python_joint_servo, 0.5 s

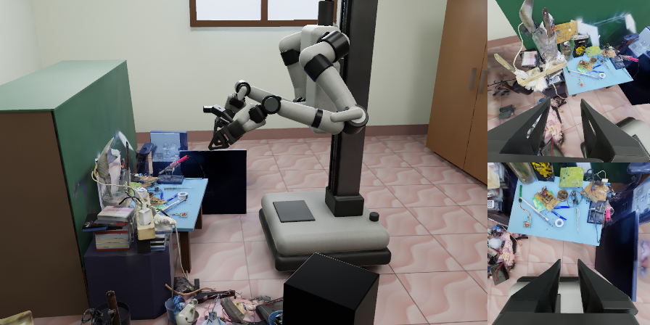R joints 24 1 -9 -137 -8 84 2, 453 -149 268, 50 0 -87, 0 -100 0, 28. L joints 28 42 22 -143 28 52 -23, 480 247 353, 72 -33 -61, -42 -91 0, 50. Torso joints 360. Base. Camera 549 1734 830, -11 -93 -34, -99 12 0
right.servo_j([0.421, 0.017, -0.165, -2.384, -0.136, 1.470, 0.038])
right.gripper.move(0.028)
left.servo_j([0.483, 0.734, 0.386, -2.494, 0.483, 0.906, -0.401])
left.gripper.move(0.050)
torso.move(0.360)
base.move(0.000, 0.000, 0.000)

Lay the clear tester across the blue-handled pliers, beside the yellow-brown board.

left.gripper.move(0.052)
base.move(0.024, 0.003, 0.000)
